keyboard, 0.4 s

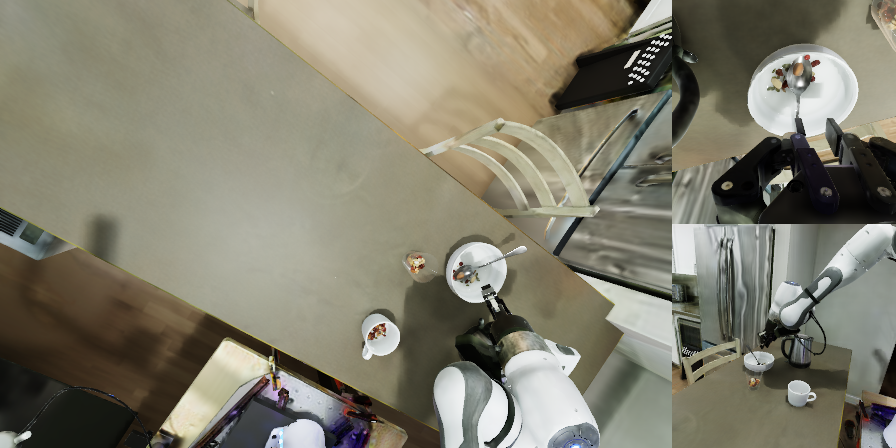R 490 616 -269, 30 92 25, -58 -3 81, 28. Camera 771, 19 97 -14, 98 -19 0

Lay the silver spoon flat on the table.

> d9 r1 w7 l1
